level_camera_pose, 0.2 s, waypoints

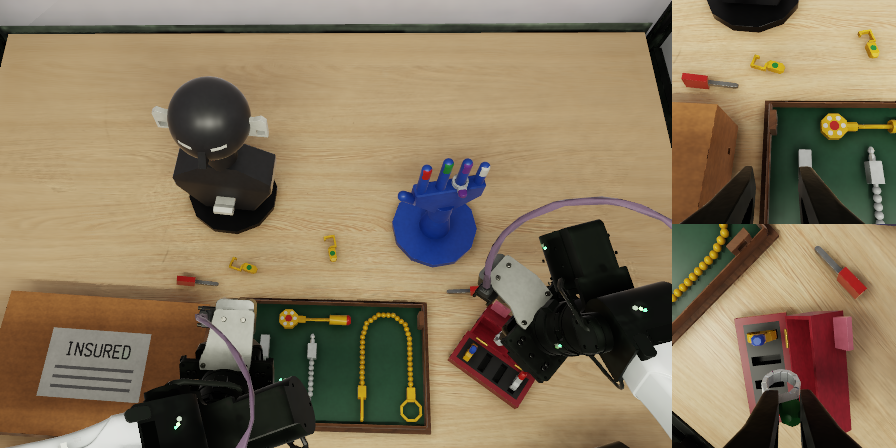R 227 759 184, -22 96 17, 69 3 72, 12. L -115 760 171, 1 71 71, 100 1 -2, 25. Camera 871, 1 92 40, 100 -1 0
R557690296478596517569503572012 L471690293501571571600501498025

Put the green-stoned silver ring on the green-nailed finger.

R553684302471588538577498564000
